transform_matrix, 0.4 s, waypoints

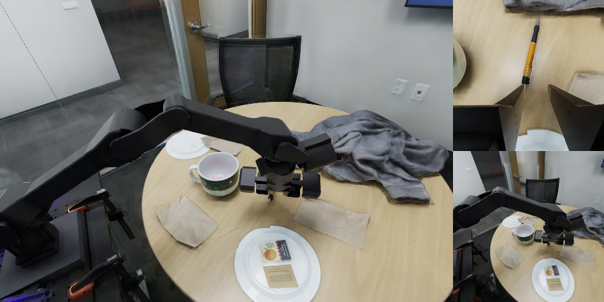R 529 -124 53, 28 30 -91, 74 -67 1, 31. Camera 239 -421 531, 35 69 -63, 86 -51 -8
matrix: 0.609 0.744 0.275 0.529 0.681 -0.668 0.299 -0.124 0.406 0.006 -0.914 0.053; gripper: 0.031

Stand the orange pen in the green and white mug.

matrix: 0.649 0.682 0.337 0.570 0.599 -0.731 0.326 -0.071 0.469 -0.010 -0.883 0.049; gripper: 0.032
